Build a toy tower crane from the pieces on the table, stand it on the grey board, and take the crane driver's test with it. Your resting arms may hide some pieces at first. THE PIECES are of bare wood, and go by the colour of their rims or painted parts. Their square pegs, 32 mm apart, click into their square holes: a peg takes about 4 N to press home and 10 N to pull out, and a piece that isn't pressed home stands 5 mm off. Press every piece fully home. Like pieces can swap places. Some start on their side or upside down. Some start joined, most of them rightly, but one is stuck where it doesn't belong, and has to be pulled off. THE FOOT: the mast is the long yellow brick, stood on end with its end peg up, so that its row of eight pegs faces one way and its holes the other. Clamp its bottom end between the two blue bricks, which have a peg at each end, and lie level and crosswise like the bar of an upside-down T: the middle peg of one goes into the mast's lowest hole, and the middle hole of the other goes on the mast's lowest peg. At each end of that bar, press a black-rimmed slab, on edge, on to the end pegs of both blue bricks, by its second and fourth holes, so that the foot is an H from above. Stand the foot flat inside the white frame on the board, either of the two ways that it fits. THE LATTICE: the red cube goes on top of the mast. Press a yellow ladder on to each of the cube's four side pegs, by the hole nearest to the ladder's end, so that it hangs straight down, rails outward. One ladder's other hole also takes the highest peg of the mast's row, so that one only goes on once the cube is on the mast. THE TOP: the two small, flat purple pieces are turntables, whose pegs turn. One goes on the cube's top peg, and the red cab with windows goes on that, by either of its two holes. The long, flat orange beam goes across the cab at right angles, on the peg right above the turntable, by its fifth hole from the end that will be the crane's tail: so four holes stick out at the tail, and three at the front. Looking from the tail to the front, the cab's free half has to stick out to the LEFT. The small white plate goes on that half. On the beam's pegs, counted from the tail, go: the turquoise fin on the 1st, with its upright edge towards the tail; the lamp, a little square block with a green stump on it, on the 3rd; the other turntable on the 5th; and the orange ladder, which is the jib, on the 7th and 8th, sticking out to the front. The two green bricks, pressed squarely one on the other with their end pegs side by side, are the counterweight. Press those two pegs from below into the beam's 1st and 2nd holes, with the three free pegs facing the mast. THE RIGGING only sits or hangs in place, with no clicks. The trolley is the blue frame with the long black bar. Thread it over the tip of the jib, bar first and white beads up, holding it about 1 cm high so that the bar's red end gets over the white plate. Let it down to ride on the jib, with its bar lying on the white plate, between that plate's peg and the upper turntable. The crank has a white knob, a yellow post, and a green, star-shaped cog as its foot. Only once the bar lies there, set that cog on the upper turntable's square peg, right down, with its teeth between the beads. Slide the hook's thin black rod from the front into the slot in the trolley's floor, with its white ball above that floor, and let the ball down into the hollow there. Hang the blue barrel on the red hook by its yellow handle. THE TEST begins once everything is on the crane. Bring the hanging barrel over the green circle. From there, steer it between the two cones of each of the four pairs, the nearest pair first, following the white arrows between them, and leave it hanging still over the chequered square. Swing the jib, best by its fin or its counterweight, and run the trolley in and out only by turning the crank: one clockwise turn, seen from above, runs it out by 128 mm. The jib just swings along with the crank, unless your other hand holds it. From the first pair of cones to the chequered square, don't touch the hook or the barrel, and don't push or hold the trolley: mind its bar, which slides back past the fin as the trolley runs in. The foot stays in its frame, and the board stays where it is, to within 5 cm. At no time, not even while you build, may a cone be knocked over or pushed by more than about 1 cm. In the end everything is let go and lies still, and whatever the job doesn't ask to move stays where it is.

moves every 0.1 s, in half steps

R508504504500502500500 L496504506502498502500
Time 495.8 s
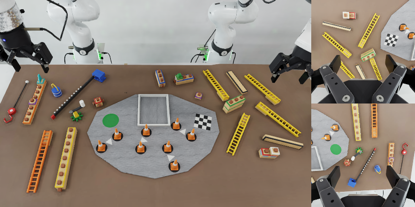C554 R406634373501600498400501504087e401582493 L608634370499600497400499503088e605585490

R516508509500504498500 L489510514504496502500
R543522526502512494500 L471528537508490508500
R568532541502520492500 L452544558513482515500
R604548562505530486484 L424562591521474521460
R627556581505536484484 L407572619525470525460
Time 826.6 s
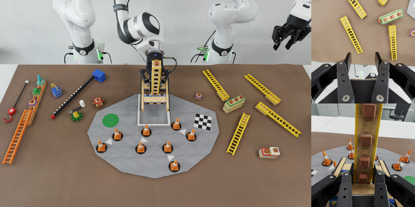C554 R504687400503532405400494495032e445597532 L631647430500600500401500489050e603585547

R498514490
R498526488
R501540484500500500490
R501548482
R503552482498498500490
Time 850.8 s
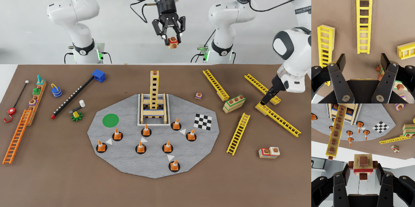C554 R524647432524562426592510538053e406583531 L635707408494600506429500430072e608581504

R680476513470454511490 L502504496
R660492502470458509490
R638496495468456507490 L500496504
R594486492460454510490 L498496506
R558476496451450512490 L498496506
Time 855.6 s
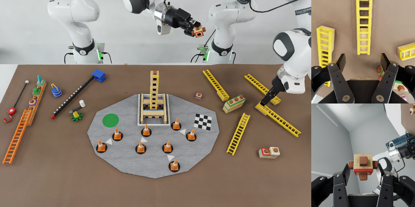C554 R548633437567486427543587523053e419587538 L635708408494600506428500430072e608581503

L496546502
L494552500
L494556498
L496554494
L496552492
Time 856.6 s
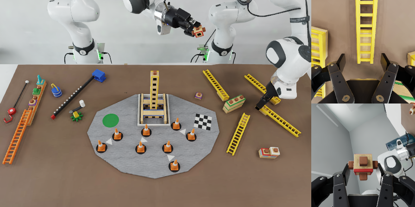C554 R548633437567486427543587523053e419587538 L635719410495600506428500430072e609583498

L496516490502500502472
L498514490502500502465
L498514490502500500481
L500510490502500500489
L500506490
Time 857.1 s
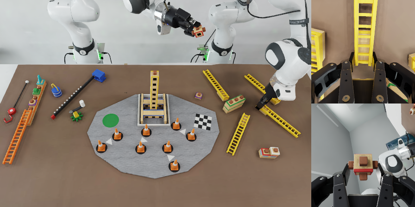C554 R548633437567486427543587523053e419587538 L634721410494600506428500430035e610583496

L500500492
L500498496
hold
L498496502
L498496504
L498498504
L498498504
L498498504
L498498504
L500498504
L500498504
L500498504
L500498504
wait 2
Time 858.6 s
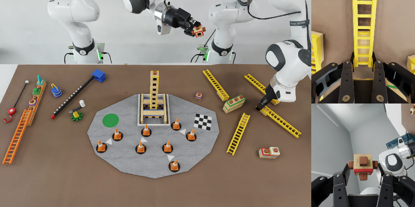C554 R548633437567486427543587523053e419587538 L634721409494600507428500431033e610583495

hold
hold
L500496502500500500468
L500496502500500500468
L500496500500500500468
L500496500
L502496500
L502498500
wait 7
L500496500
L500490500
R500500500 L500474500
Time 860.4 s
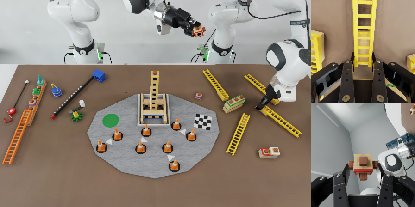C554 R548633437567486427543587523053e419587538 L634720409494600507428500430032e610583496

L500458500
L492434504498502504490
L486416507498504506490
L461396519497508518490
L439384526497514528490
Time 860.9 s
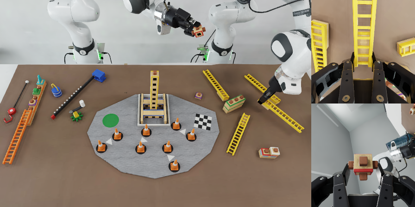C554 R548633437567486427543587523053e419587538 L630707410488599508427497431032e608581505

L415372537494520540490
L400366542492524546490
L390362546490526552490
L388362548488528554490
L386364546484526555490
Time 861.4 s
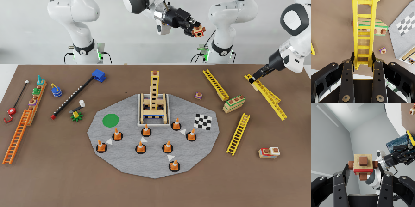C554 R548633437567486427543587523053e419587538 L610680419459591508424470443032e605580522

L386366544484526555490
L386366544482524555490
L386366544480522555490
L386366542480520555490
L388366544478518555490
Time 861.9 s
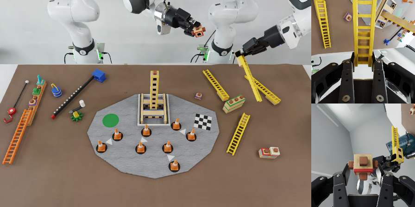C554 R548633437567486427543587523053e419587538 L586653428429570508433438458032e606582536

L390370542478516555490
L390374542476514553490
L394400540478510547490
L399424536482508541490
L413462529487504530490
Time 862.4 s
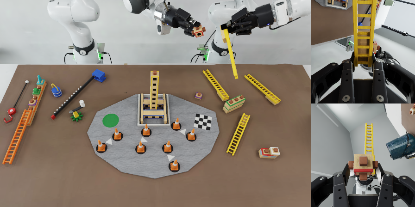C554 R548633437567486427543587523053e419587538 L565629436412547509453416473032e608585547

L425490521491500520490
L444512508496498512490
L458522496496494506490
L474522491496494504490
L484518487496494502490
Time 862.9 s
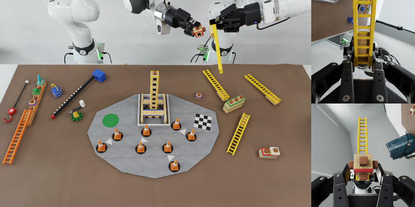C554 R548633437567486427543587523053e419587538 L556628439410541510457413476032e608587551

L492514488496494502490
L495512486498492502490
L497512486498492502490
L497512486498492502490
L496510488498492502490
L496508490498494502490
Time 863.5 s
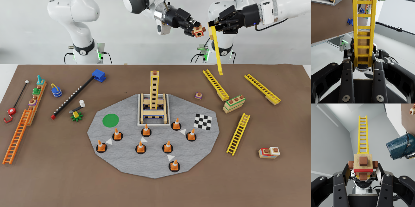C554 R548633437567486427543587523053e419587538 L555630438409541508458413476032e609587551

L498504496
hold
hold
L504498498
hold
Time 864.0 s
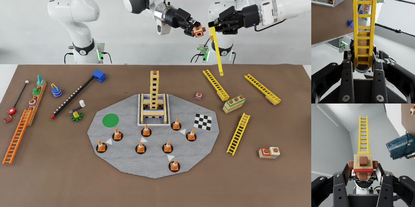C554 R548633437567486427543587523053e419587538 L555630438409541507459412476032e610588552

hold
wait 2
L500502500504510508490
L500504500505516516490
L496508500509520522490
L494514496513522527490
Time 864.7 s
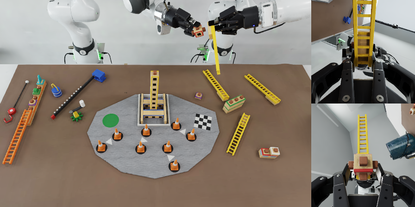C554 R548633437567486427543587523053e419587538 L555630439407534511464410477032e612587549

L492516492513522527490
L492514490513520527490
L494508488509516518490
L496504488508512512490
L496500490504508506490
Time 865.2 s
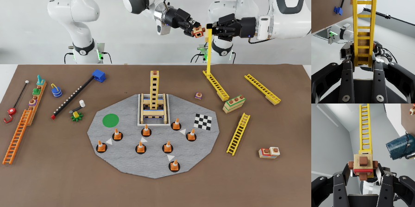C554 R548634437567486427543587523053e419587538 L553632439404522520474407475032e613583540

L494498494504506502490
L494496494502506502490
L492496494502506502490
L490494492502506502490
L488492490502506502490
L488492488502506502490
L488492488502506500490
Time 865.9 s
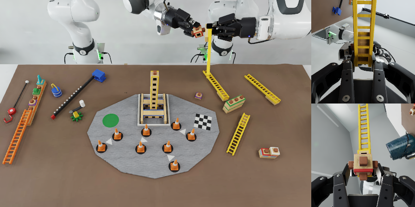C554 R548634437567486427543587523053e419587538 L553631438404521519475406475032e613583539

L486494487504506500490
L487494485504506500490
L486496487504506500490
L486496487504506500490
L486496487504506500490
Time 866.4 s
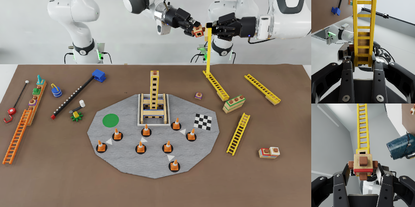C554 R548633437567486427543587523053e419587538 L552631438404520520475406476032e613583539

L488496488504506498490
R500506500 L490498488504506498490
R500506500 L490498488504506498490
R500506500 L492498488504506498490
R502506504 L492498492504504500490
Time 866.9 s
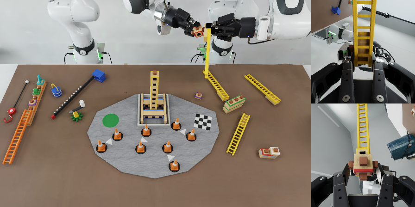C554 R548633436566486427544587522053e419587538 L552631437404521521474407475032e613583537

R504506506 L494498494
R504506508 L496498496
R504504508 L496498496
R504504508 L496498496
R504504508 L496498496
R504504508 L496498496
R504504508 L496498496
R504504508 L496496500
R504504508 L496494502
R504504508 L496494506506500500490
R504504508 L496492510508500500490
R504504508 L496492512500500498490
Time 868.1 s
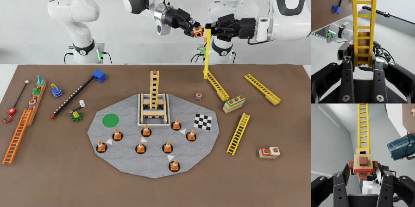C554 R547633436566486427543587522053e419587538 L551631437405521522474407474032e613583536

R504504508 L493492514492500496490
R504504508 L493492514488498492490
R504504508 L493492516487496485490
R504504508 L493492516493490480490
R506506510 L493494518501486476490
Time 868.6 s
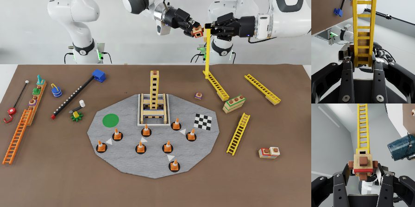C554 R547633435566485426544587522053e419587538 L551630436405525519471408475032e612583538

R508506512 L495496520503486476490
R507508514 L497498520499486478490
R507508514 L497500520493490480490
R507508514 L497502520485492481490
R507508514 L497504518487492481490
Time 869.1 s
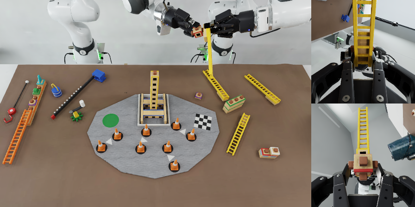C554 R547632435566485426544587522053e419587538 L550630436407535514463410477032e611585544

R507508514 L499506518491492482490
R507508514 L501506516497490484490
R507508514 L501508516503490486490
R507508514 L503508514500492490490
R507508514 L503508514498494492490
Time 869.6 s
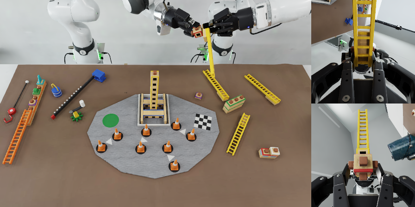C554 R547632435566485426544587522053e419587538 L550631436409540511459412477032e610586547

R507508514 L503508514498496494490
R507508514 L503508514498496494490
R507508514 L503508514498496494490
R507508514 L503508514498496494490
R507508514 L503508514498496494490
R507508514 L503508514498496494490
R507508514 L503508514498496494490
R507508514 L503508514498496494490
R511504514 L500508512498496494490
R513500517 L494510512498498496490
R517496517 L491512514
R521494519 L487514514500500494490
R523490519 L483516515500500498490
R525486519 L481518517500500500490
R527484519 L479518517500498502490
R529480519 L477518517498496504490
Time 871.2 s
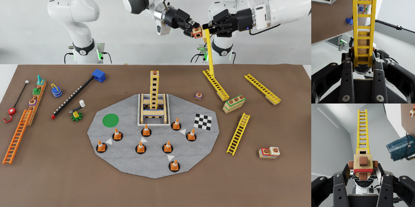C554 R547634435566487426543587523053e419587538 L550632437409539511459412476032e610586547

R529476519 L477514517496494502490
R529474519496496502490 L477512517494492498490
R529472519496494500490 L479510517494494494490
R529472519496494500490 L479508517496496492490
R529472519496494500490 L481508515498500490490
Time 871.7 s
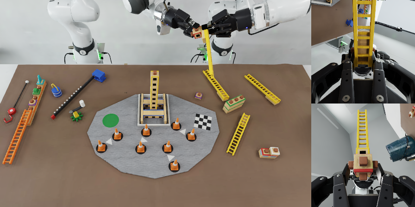C554 R547634435566488426543587523053e419587538 L549632437409540509459412477032e610586549

R529474519496494500490 L483508515500502490490
R529474519496494500490 L483508515502504494490
R529474519496494500490 L483508515504506496490
R529474519496494498490 L483508517502504498490
R529474519496494498490 L483508517502502500490
R529474519496494498490 L483508517
R529474519496494498490 L483508517
R529474519496494498490 L483508517
R529474519496494498490 L483508517
R529474519496494498490 L483508517
R529474519496494498490 L483508517
R529474519496494498490 L483508517
R529474519496494498490 L483508517
R529474519496494498490 L483508517
R529474519496494498490 L483508517
R523480517496494498490 L489504514
R517486515496494498490 L496500512
R514492513496494498490 L502496508
R508496510496494498490 L506492506
R502500510496494498490 L512490504
R496502512498494498490 L518488505
R496504512498494498490 L516488505
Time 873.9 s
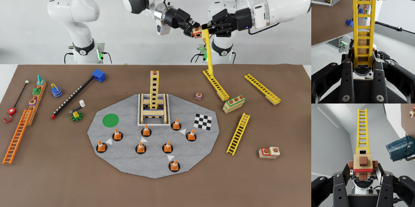C554 R547633435566487426542588523053e419588538 L549632437409540509459412477032e610586549

R496504510 L516490505
R494506510 L516490503
R494506510 L514492503
R494506510 L514492503
R494506510 L514492503
R494506508 L514492503
R492508506 L512494500
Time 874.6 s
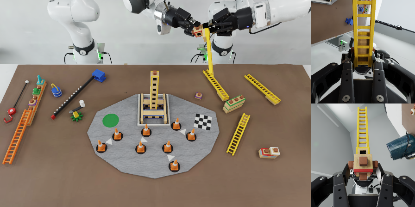C554 R548633436567486427543588523053e419587538 L550631438409540511459412477032e610587549

R490510504 L510496496
R488512502 L508498496
R488514502 L508500494
R488514500 L508500494
R488514500 L508500494
R490512500 L506506496
R494512500 L504512500
R496512498 L504514502
R498510498 L502518506
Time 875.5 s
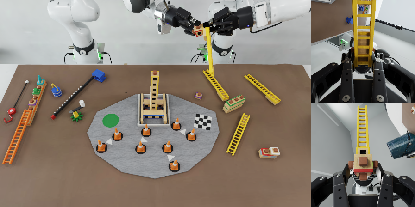C554 R548632437567485427543587523053e419587538 L550631438409540511458412477032e610587549

R498510498 L504518506498496498514
R498510498 L504518506498496498513
R498510498 L504518506498496498513
R498510498 L504518506498496498509
R494502492 L498520508
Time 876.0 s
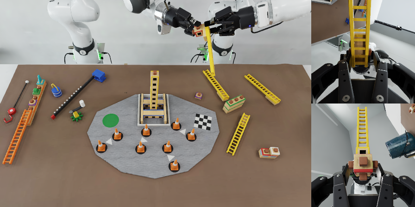C554 R549634438568486428542588523053e419588539 L551631438409540510459412477045e610587549

R494500490 L496520510
R496498490 L502516510
R496496490 L510510508
R496494490 L524498507
R498494492 L538488503
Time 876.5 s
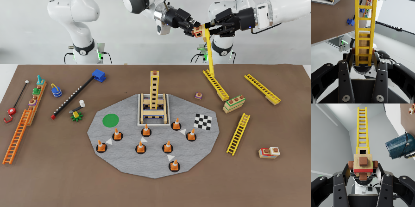C554 R548634437568486428542588523053e419588538 L553632438409541509458412475045e610587550

R498496494 L556476502
L568466503
L572462503
L568464503
L550474502500506498500
